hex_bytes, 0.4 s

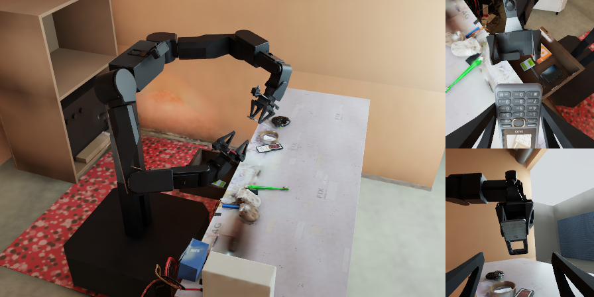R 69 1029 1580, 61 -60 52, 67 3 -75, 79. L 138 979 1650, -53 72 -45, -61 4 79, 50. Camera 1167, 0 56 83, 100 0 0

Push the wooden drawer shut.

9385534EC52825E7F43414218B687063F1D8AC9ECB
